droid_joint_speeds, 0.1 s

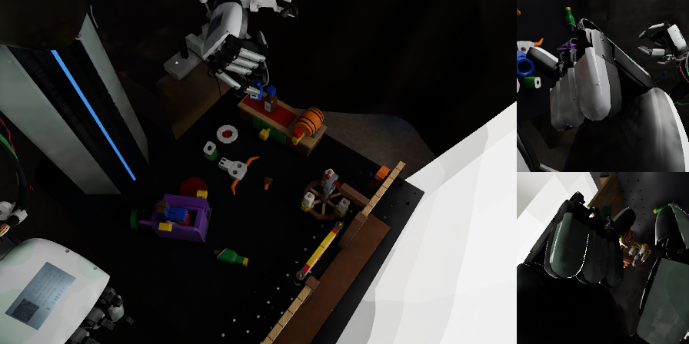R joints 28 -34 48 -29 -53 -50, 429 -281 215, -1 42 -91, -100 -2 0, 23, tips 38 96 69, 40 48 74, 24 75 5, 40 72 -8, 55 71 -20. L joints 54 -25 31 26 -51 94, 352 159 153, 44 -9 -89, 24 -95 21, 14, tips 19 -92 79, 18 -51 80, 14 -73 18, 31 -74 7, 48 -74 -3. Camera 628 -214 665, -28 38 -88, 80 59 0

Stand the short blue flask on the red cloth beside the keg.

[0.00, 0.00, 0.00, 0.00, 0.00, 0.00, 0.70, 0.000, 0.000, 0.000, 0.000, 0.000, 0.000, 0.000, 0.000, 0.000, 0.000, 0.000, 0.000, 0.000, 0.000, 0.000, -0.38, -0.31, 0.75, 1.31, -0.02, -1.11, 1.00, 0.000, 0.000, 0.000, 0.000, 0.000, 0.000, 0.000, 0.000, 0.000, 0.000, 0.000, 0.000, 0.000, 0.000, 0.000]
